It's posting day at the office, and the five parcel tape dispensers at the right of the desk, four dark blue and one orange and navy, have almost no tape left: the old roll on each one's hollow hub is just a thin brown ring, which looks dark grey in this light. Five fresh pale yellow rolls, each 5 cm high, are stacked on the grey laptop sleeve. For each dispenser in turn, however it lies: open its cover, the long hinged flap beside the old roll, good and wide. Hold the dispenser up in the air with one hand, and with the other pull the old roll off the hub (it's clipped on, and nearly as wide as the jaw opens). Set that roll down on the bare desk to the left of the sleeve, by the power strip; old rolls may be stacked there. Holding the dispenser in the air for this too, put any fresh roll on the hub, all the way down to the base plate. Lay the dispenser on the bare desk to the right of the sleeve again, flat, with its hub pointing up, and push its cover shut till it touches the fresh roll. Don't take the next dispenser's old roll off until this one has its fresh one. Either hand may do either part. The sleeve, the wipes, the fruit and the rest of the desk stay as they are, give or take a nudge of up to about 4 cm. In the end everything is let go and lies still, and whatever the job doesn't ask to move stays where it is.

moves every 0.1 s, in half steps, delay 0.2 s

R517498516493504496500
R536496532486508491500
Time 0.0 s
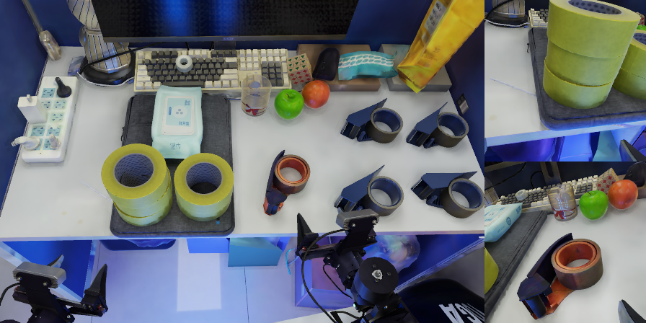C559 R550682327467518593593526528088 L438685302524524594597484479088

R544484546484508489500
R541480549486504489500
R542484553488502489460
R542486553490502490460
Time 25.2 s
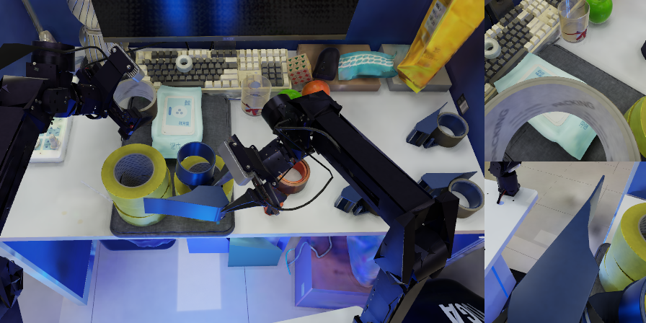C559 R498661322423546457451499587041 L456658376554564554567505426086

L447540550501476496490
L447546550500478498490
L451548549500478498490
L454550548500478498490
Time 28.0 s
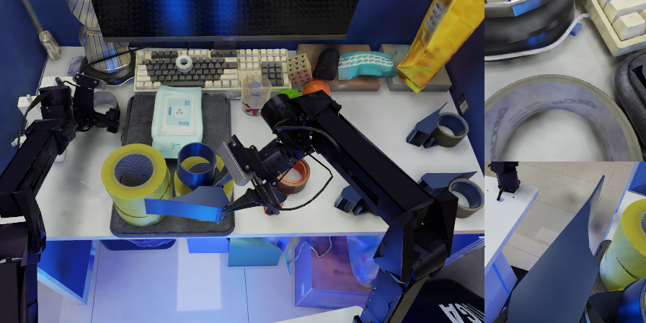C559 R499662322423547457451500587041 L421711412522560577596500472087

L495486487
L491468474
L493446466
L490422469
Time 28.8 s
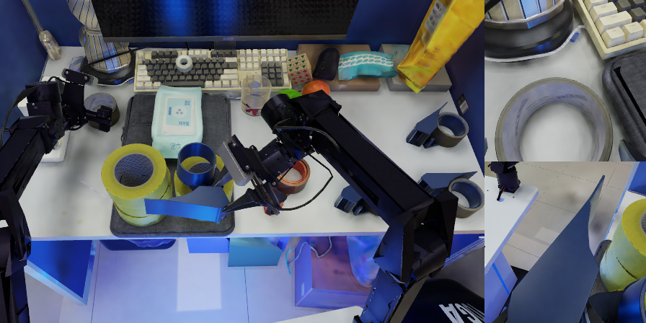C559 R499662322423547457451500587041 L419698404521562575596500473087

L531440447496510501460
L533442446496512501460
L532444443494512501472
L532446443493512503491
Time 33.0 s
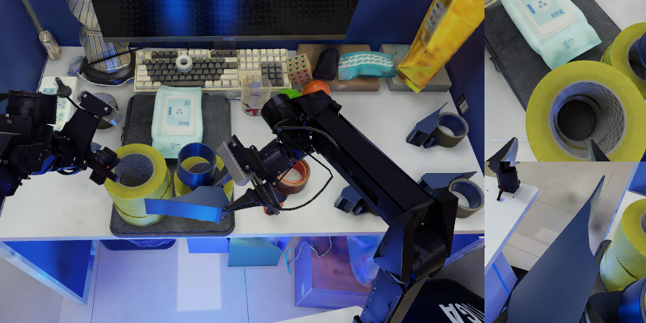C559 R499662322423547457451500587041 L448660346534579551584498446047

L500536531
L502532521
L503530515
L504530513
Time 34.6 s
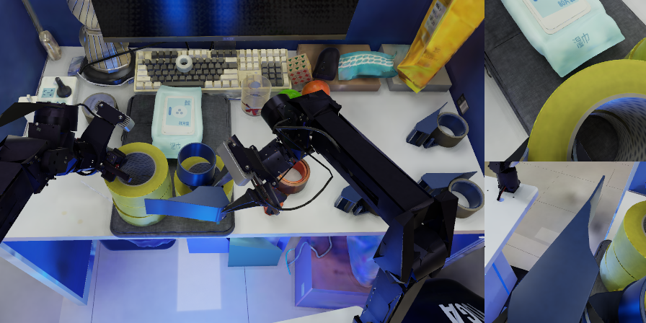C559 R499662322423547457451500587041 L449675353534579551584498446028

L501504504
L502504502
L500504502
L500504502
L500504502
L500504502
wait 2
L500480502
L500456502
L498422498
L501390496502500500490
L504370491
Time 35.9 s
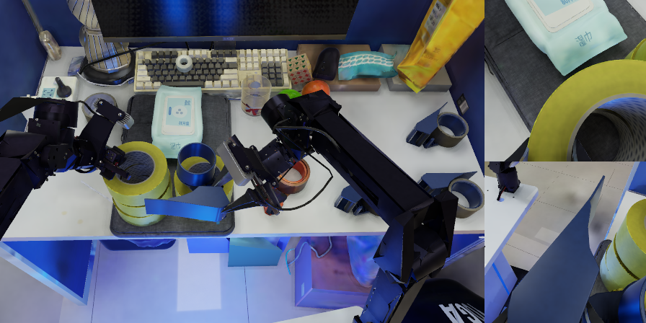C559 R499662322423547457451500587041 L448671353532581549585499447028

L504370480500502502490
L516382462
L526394450496502501490
L539424440496502501490
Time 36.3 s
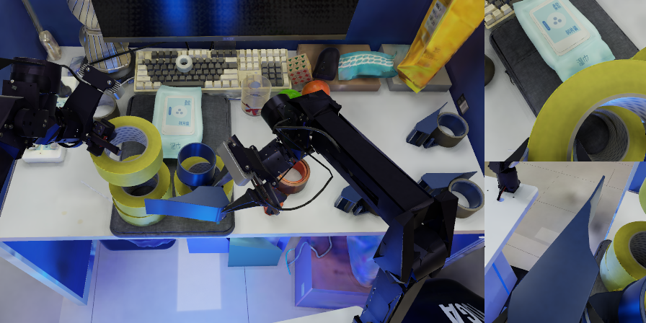C559 R499662322423547457451500587041 L448648352530581551585502447028

L543448437496500501490
L544466435
L539464439502498500490
L525468456
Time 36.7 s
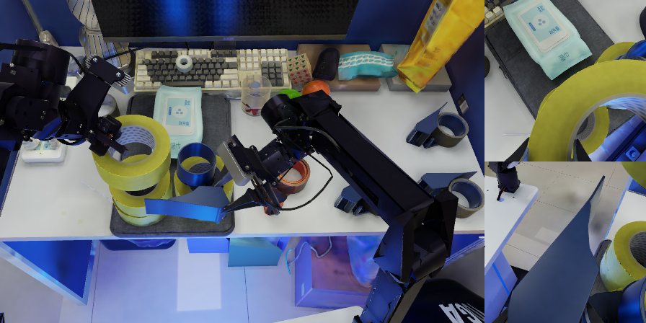C559 R499662322423547457451500587041 L456640342528584546584502445028

L519478465
L517484467
L519478469504498499490
L519474475505500497490
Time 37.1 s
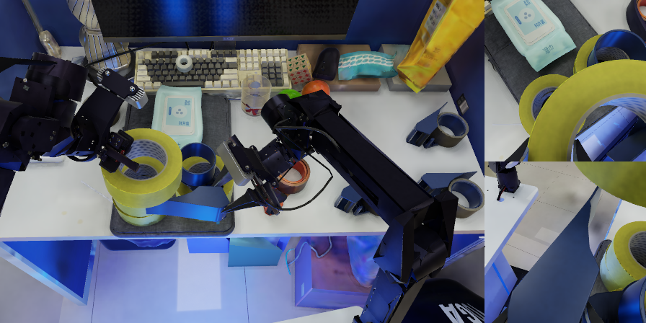C559 R499662322423547457451500587041 L460639335526585546584503446028

L512478480
L508480479
L508480479505498497490
L508480481505500497490
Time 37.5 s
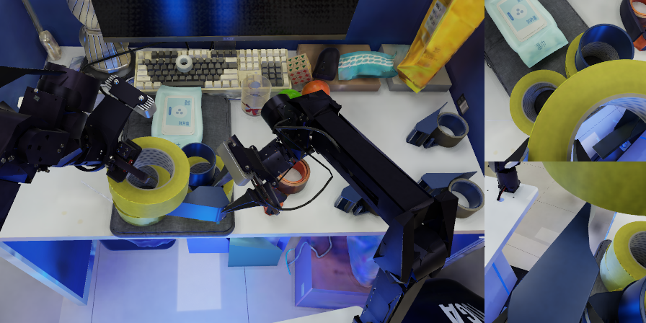C559 R499662322423547457451500587041 L463638331526585545584504445028

L507480483505500497490
L507480483505498497490
L505482487505498497490
L502482492505498495490
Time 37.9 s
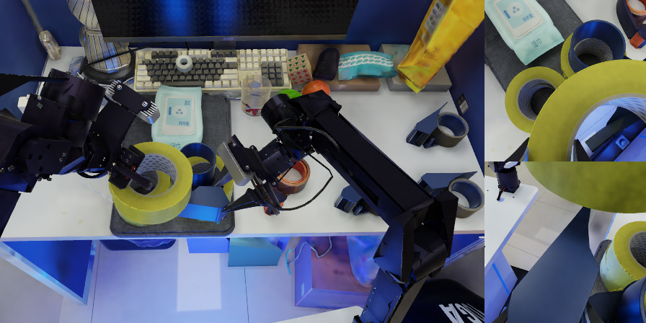C559 R499662322423547457451500587041 L465638329525585546584504445028

L499482496505500495490
L500480498505500495490
L500480498507500495490
L502480498507500495490
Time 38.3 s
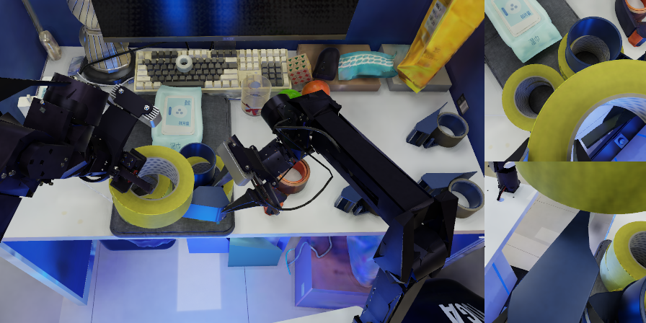C559 R499662322423547457451500587041 L465638328525586545584504446028

L502484498505500497490
L502492500
L500496500
hold
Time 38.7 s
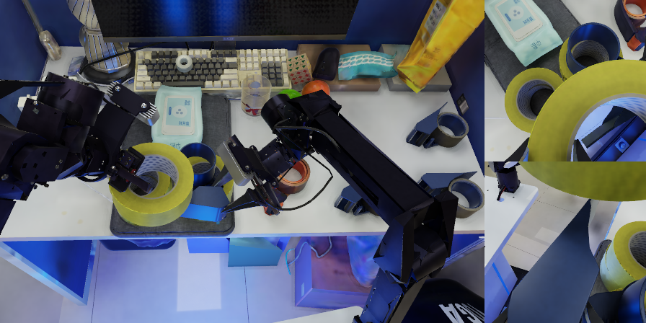C559 R499662322423547457451500587041 L465635328526584548584504446028

hold
L506508520497500493490
L510516543496498489490
L514524562496496487490
L517524569499496485490
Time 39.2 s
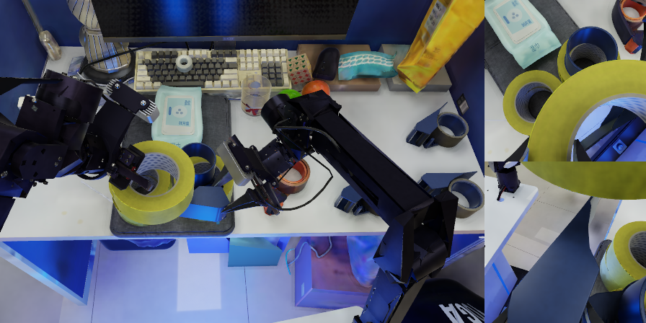C559 R499662322423547457451500587041 L466637331529584546584500446028

L519520567500496482490
L521518568498498481490
L521518568498498481490
L519520567498498481490
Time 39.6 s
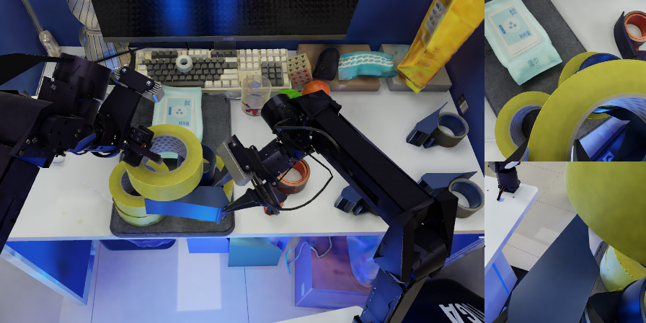C559 R499662322423547457451500587041 L468642344535582545586492449028

L522524551497498483490
L527526538499498485490
L531530519500500490490
L534534505500502492490
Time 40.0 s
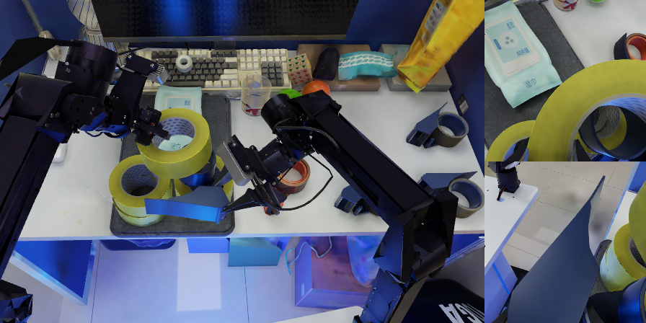C559 R499662322423547457451500587041 L471648354540580545586483453028

L529528496501502494490
L524510495506502493490
L524500495505502495490
L526500495
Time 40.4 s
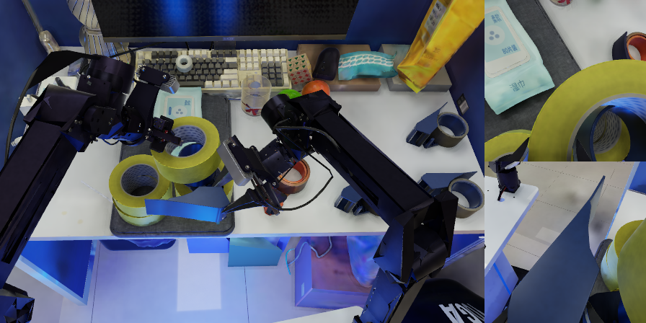C559 R499662322424548456451501587041 L475656355542580544586481453028

L522504494503502505490
L511508498506500511490
L504508501506500511490
L504506499505502515490
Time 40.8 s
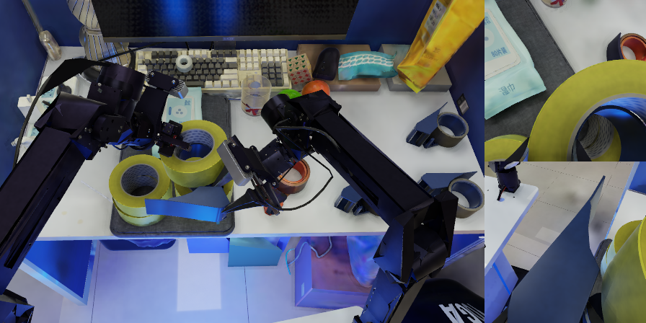C559 R499662322424548457451501587041 L479657354540580544586483452028

L506506499506502522490
L506508499505502524490
L504510499504502519490
L504506499505502517490
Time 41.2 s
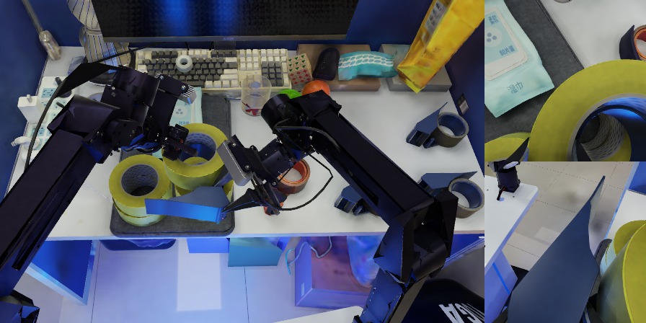C559 R499662322424548457451500587041 L479659354531583546587494451028

L502502498504502511490
L500500500503502507490
hold
hold
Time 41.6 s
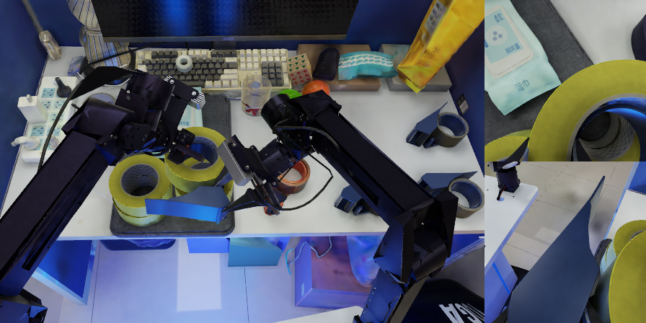C559 R499662322424548457451500587041 L480660353526584547587501451028

L500498500500500502517
L500498500500500502517
L498500500500500502514
R493490503503500507490 L495512495
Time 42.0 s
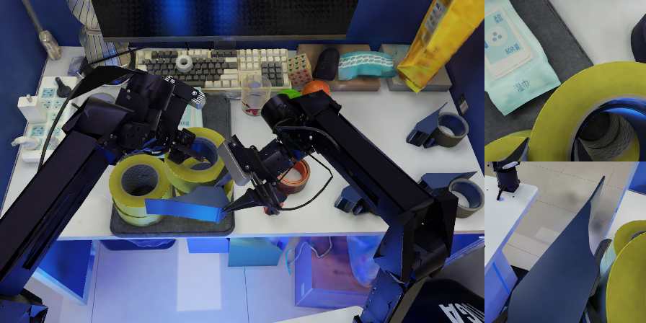C559 R499663322425550456451503587041 L481658354527583549587501450041

R493486503502500509490 L495512495
R494486501502500509490 L495510497
R496488499501500506490 L496508497
R496492499 L497486495
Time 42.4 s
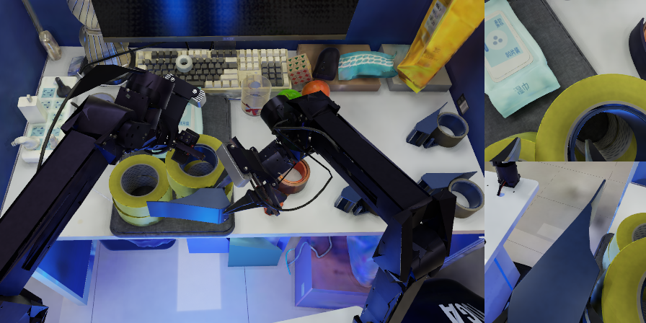C559 R499663322424549457451502587041 L480659354527584548587501450043

R498496500 L495464493
L494452491502508498500
L494454489503516496500
L498474489503530495500
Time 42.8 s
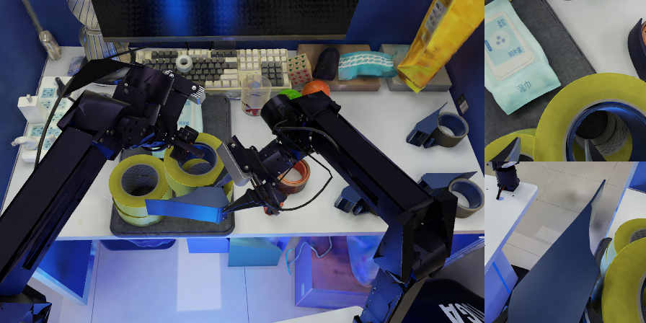C559 R499662322424548457451501587041 L480653353527584548586502449043

L502486492504540493500
R516500513500506500490 L504492489504546491540
R532500525500512500490 L507488487506548489540
R549504539500520500490 L507490483508548489531
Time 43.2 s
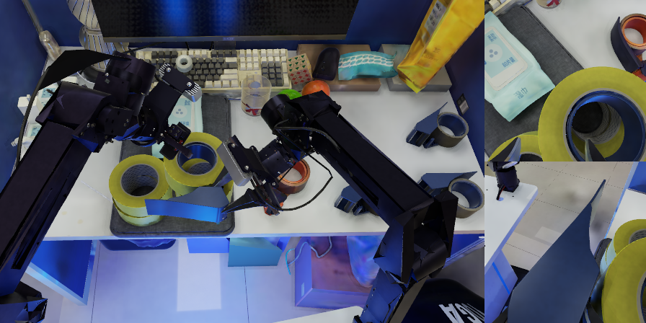C559 R499662322423548457451500587041 L479650351539582542574499433057

R559508542498524500490 L508490479508548489512
R560508545500524500490 L509490477508544489500
R558506544500524500490 L509490475506542489500
R558504544500522500490 L509492475506538491500
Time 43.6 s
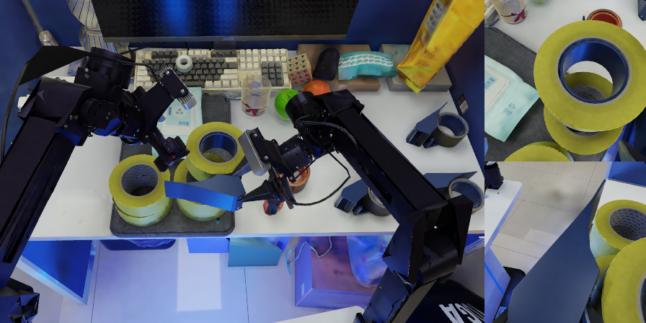C559 R509663330418547469465501594041 L480650349554578532553498416087

R559506542500522502490 L509496473504536491500
R559508542500522502490 L509498475504530491500
R561510543498524500490 L509500477504526491500
R561512543498522500490 L509500477504524493500
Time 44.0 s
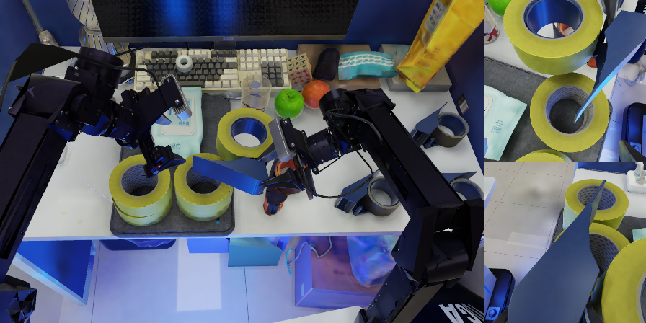C559 R520663339413547482480500598041 L480649345563574522535499406087

R561514543498522502490 L507494475504522493500
R559516542498522502490 L508494473502520492500
R561516543498522502490 L508496473502520492500
R561518543498522502490 L507494477502518490500
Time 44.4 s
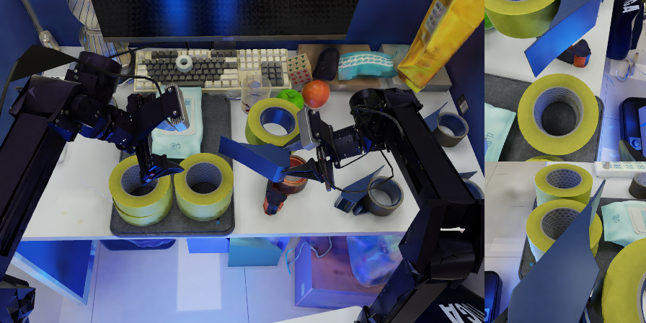C559 R532664347412547496495500600041 L481651341567572515523499403087

R561520543498522500490 L506492479502516490500
R560518545498520500490 L503490484502510492500
R560520545496520501490 L502490490501506494500
R561522543496520501490 L504488493
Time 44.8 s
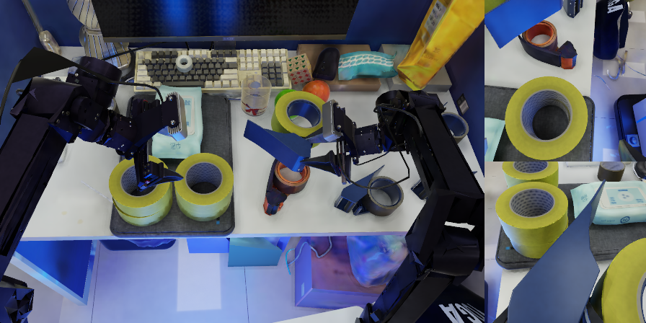C559 R543667355412546508509500600041 L482651339570571510515500401087

R561522543498520502490 L504490493
R561522543498520502490 L503490495
R561524543498520502490 L503490495
R561528543498520500490 L503492495
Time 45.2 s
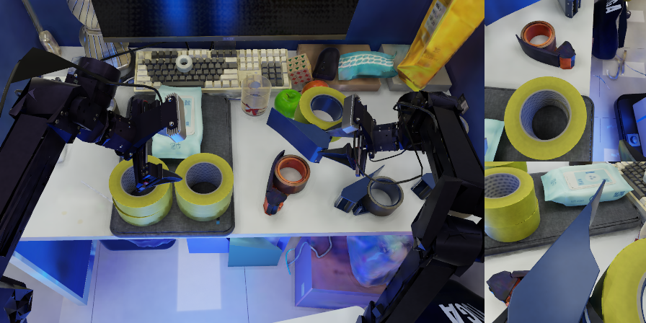C559 R555671363413546519522500598041 L482651338571570510514500401087

R561530543498518500490 L501494496
R561530543498516502490
R561534541498516502490
R559536541498516502490
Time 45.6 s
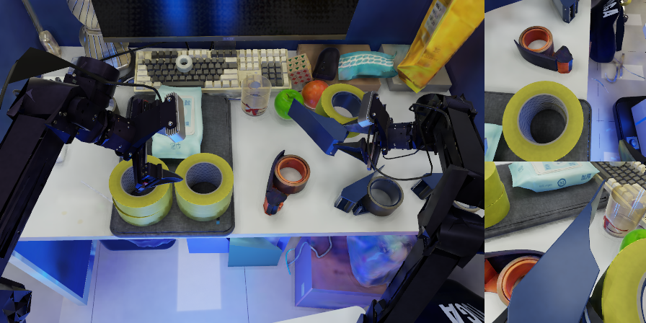C559 R566675371416546529533501595041 L482650337572569510513500401087

R559536541498516500490
R559538541500514500490
R558540538500514500490
R558544536498512502490
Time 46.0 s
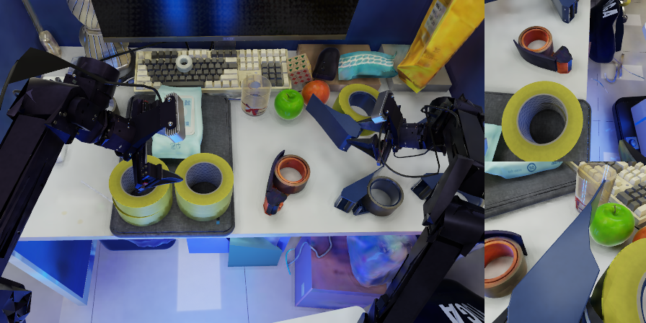C559 R576682378419546536541501591041 L482650337572569509513500401087

R556544538498510502490
R554546535498510500490
R552546533500510500490
R540550522499504496490
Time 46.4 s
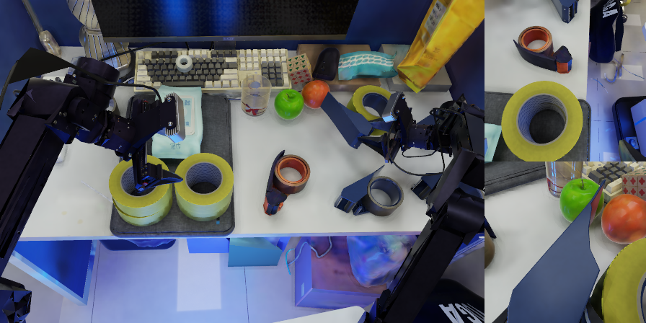C559 R586690385421546541547502588041 L482650337572569509513499401087

R528556514495500493490
R514554503494494491490
R509554498493492486490
R507544493491492484490
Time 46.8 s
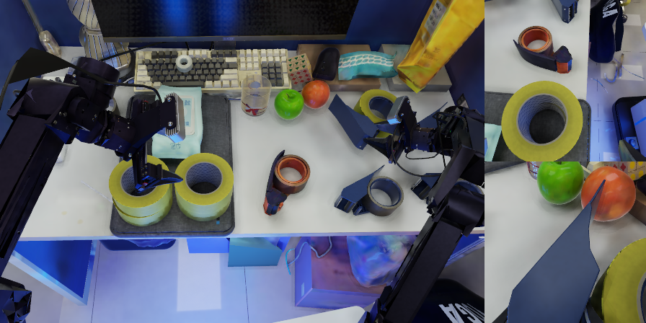C559 R591698389422546542548502588040 L482650337572569509513499401087

R507536493491494486490
R507524493492496488490
R507518493495498493490
R506516493495500493514
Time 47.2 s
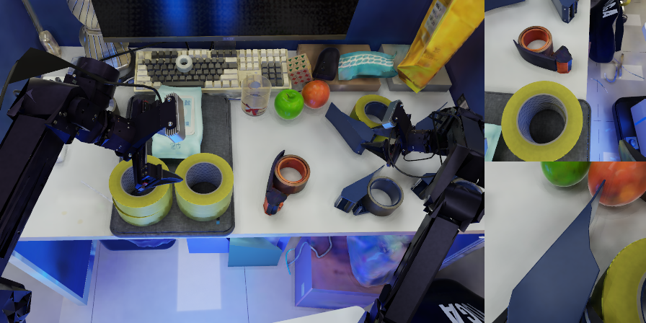C559 R591702389422551538545502589040 L482650337572569509513499401087

R507516493495500493512
R507516493493500494510
R509528487486502491500
R509532486484502491500
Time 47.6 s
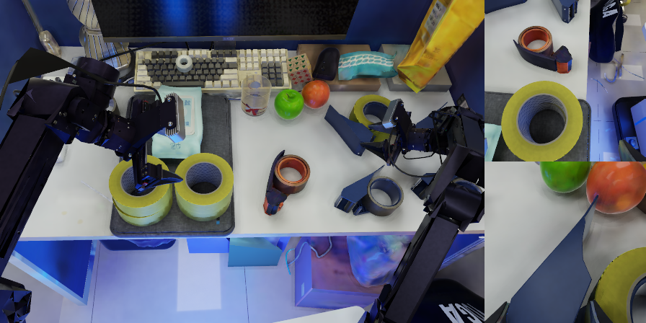C559 R591700390422548539544498590051 L482650337572569509513499401087

R509530487485502493500
R512504490491502496500
R518482491495502497500
R520456492
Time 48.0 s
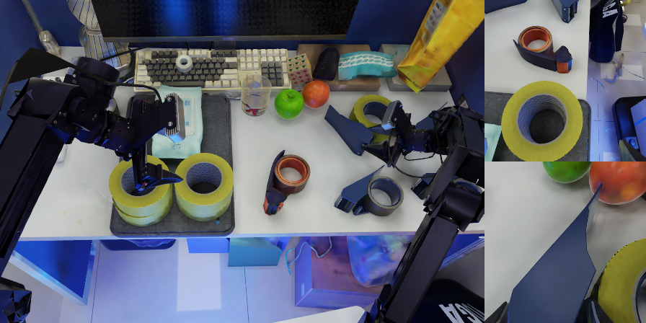C559 R592703388423553537544501590051 L482650337572569509513499401087

R518442491
R507458493
R495462497496502491500
R485464501491504486500
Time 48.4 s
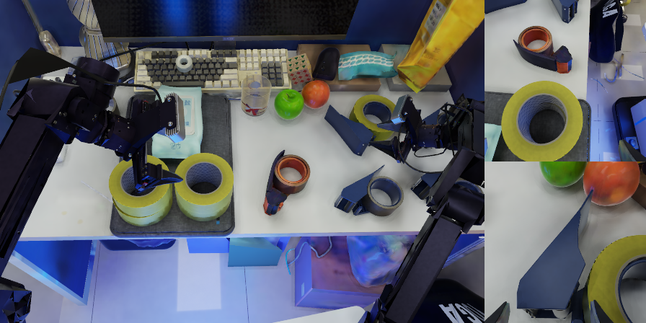C559 R596695387424553537545502589051 L482650337572569509513499401087

R487464504493506486500
R484476507491508484500
R484486507489508482500
R488488508490508480500
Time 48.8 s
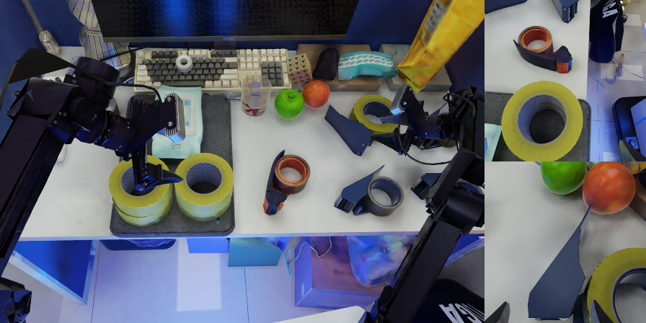C559 R593689388429560536547502588051 L482650337572569509513499401087

R488488508491508484500
R491492506491508486460
R493494505491508484460
R493492507493508484461
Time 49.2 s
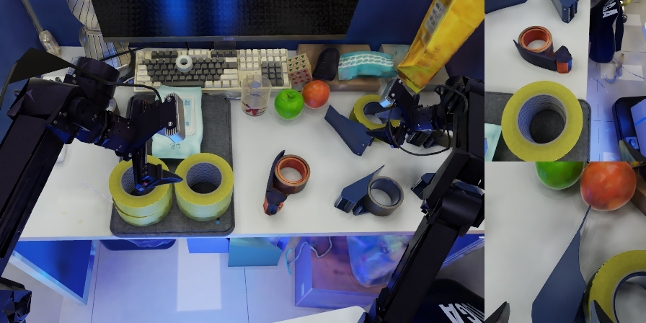C559 R590687389437569535551503586039 L482650337572569509513499401087

R494490507495508485480
R495492505496506487500
R499494504498504491500
R502496502
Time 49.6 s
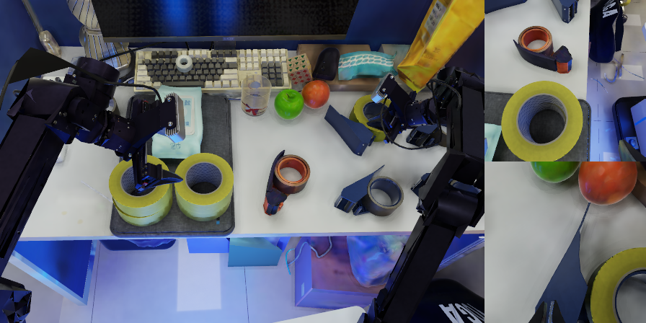C559 R588686389444576534554503584000 L482650337572569509513499401087

R504496503
R502498502
hold
hold
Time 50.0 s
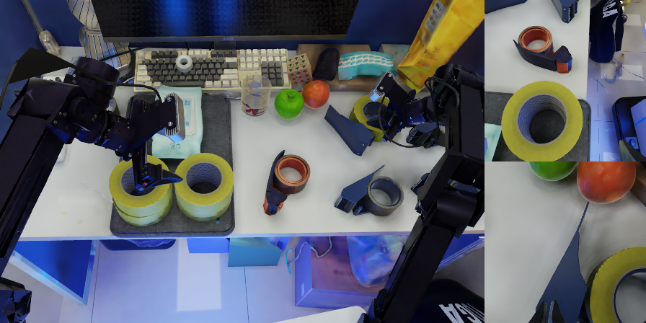C559 R588686389445576534555502583000 L482650337572569509513499401087

hold
hold
hold
hold
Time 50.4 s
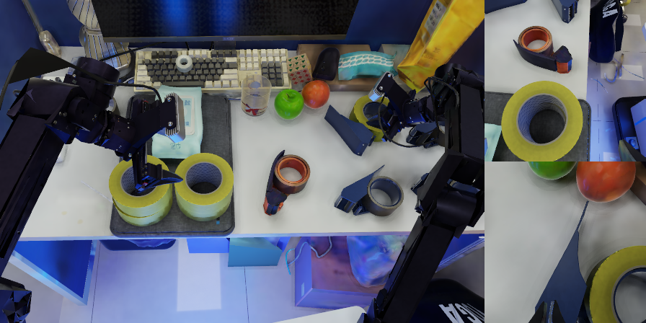C559 R588686390446577534555502583000 L482650337572569509513499401087

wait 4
R480508508
R458516518
R440522525
R435524528
R441528529
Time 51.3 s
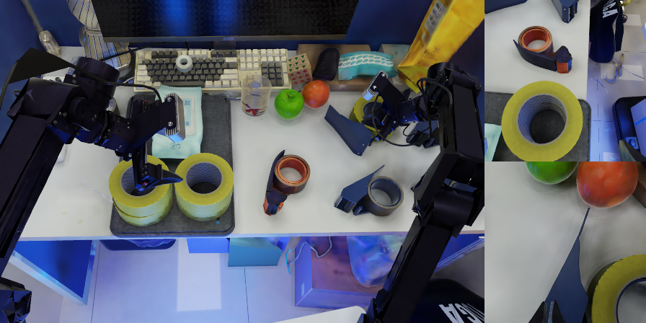C559 R582689392446577534555502583000 L482650337572569509513499401087

R445532530
R456544528500504500500
R462558525
R482572517498506500500
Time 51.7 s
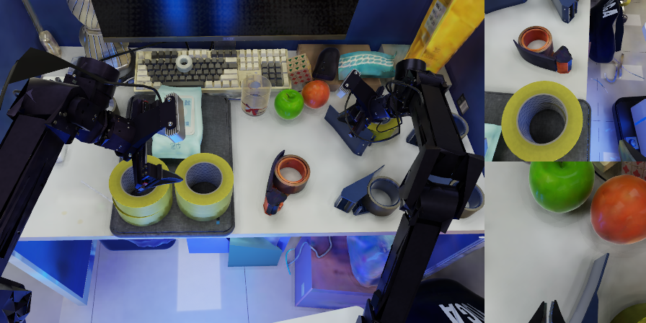C559 R570693397446576535555501584000 L482650337572569509513499401087

R500574512
R523550527500514500500
R538526544500522500500
R546508554502534500500
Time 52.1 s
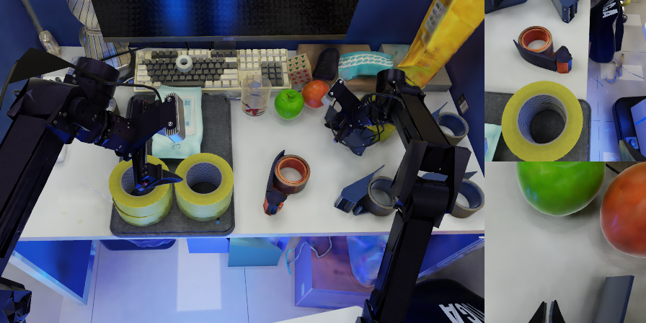C559 R568705400447577536558502581000 L482650337572569509513499401087

R547508552500540500500
R544510546498538500500
R541510539498534500500
R537508528500528500500
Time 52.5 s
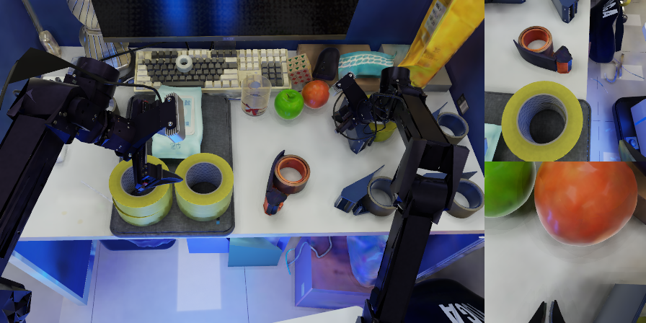C559 R575705409456577547574501567000 L482650337572569509513500401087

R534510521500524500500
R528482512498516500500
R522452504496510497500
R518436483495510497500
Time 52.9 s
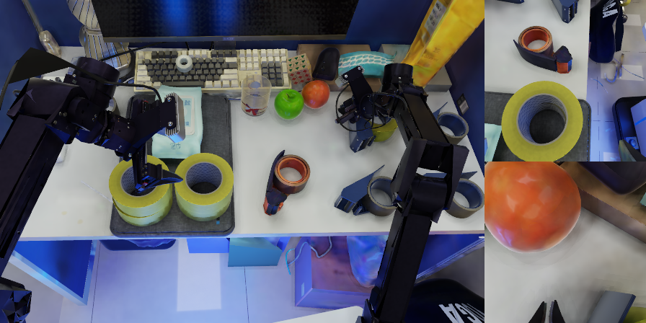C559 R580703413462576553582501557000 L482650337572569509513500401087

R514432462495514497500
R519452445496516497500
R526476434496518497500
R528494430498518498500
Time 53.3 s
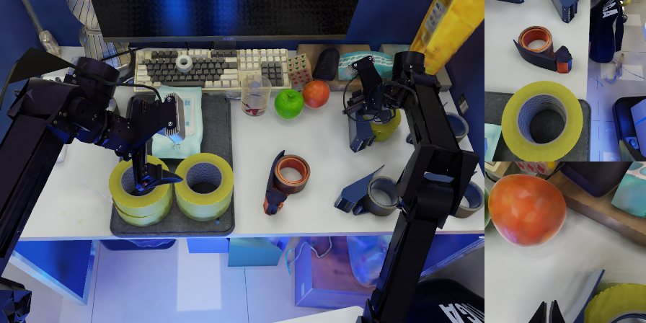C559 R582691407468578554586501551000 L482650337572569509513500401087

R528492434500518498500
R527490436502518498500
R527494436504518499500
R528498434504518499500
